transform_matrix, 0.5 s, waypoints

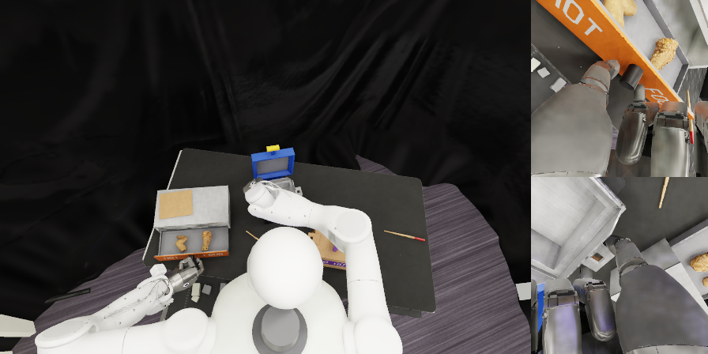R 515 80 131, 4 -17 -98, -98 -21 0, 37, tips -44 -75 204, -42 -125 202, -23 -72 106, -6 -78 95, 15 -80 89. L 277 337 53, 86 10 -50, 11 -99 0, 34, tips -46 77 199, -44 122 200, -18 76 104, 0 81 93, 21 83 87. Camera 10 32 1243, 48 1 -88, 2 -100 0
right matrix: 0.206 -0.978 0.042 0.515 -0.962 -0.210 -0.172 0.080 0.177 -0.005 -0.984 0.131; gripper: 0.037; thumb: -0.044 -0.075 0.204; index: -0.042 -0.125 0.202; middle: -0.023 -0.072 0.106; ring: -0.006 -0.078 0.095; little: 0.015 -0.080 0.089
left matrix: 0.497 0.109 0.861 0.277 0.051 -0.994 0.096 0.337 0.866 -0.004 -0.500 0.053; gripper: 0.034; thumb: -0.046 0.077 0.199; index: -0.044 0.122 0.200; middle: -0.018 0.076 0.104; ring: 0.000 0.081 0.093; little: 0.021 0.083 0.087

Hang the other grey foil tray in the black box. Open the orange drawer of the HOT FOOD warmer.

right matrix: 0.206 -0.978 0.041 0.515 -0.962 -0.210 -0.172 0.081 0.177 -0.004 -0.984 0.094; gripper: 0.000
left matrix: 0.497 0.108 0.861 0.254 0.051 -0.994 0.095 0.334 0.866 -0.004 -0.499 0.067; gripper: 0.037; index: -0.044 0.121 0.200
